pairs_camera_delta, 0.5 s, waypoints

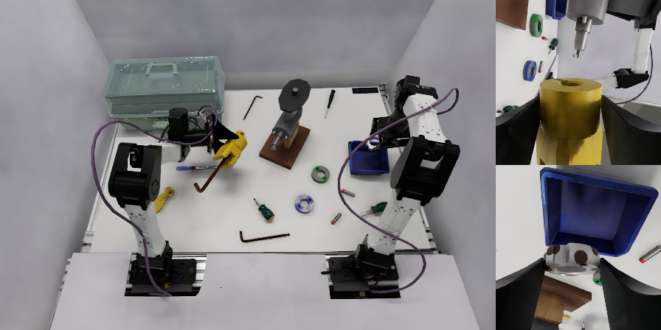R 437 -81 990, 14 40 90, 3 91 -41, 58. L -43 -71 956, 97 -9 20, 10 -63 -77, 63. Camera 946, -2 -50 -87

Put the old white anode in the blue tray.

R: position x=-1 y=+16 z=+9 rotation rx=-5.4 ry=-1.4 rz=+0.7 grip=-42 | L: position x=+0 y=+0 z=+0 rotation rx=-0.4 ry=+0.0 rz=+0.0 grip=-42
